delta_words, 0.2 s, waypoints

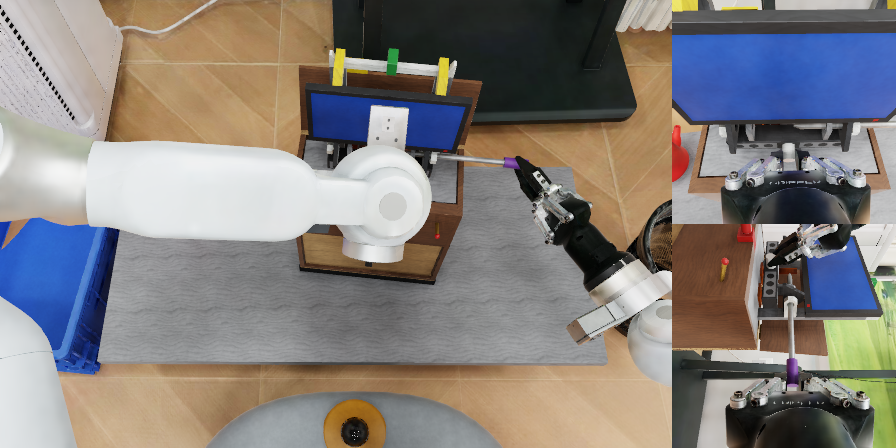R 252 717 428, -52 0 86, 0 -100 0, 14. L 60 744 429, 6 82 57, 99 0 -11, 15. Camera 1233, 0 90 43, 100 0 0

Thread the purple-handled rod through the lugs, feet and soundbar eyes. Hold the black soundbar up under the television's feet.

R left 8 down 1 away 1 tipaway 0 close 14 L right 0 tipaway 0 close 15
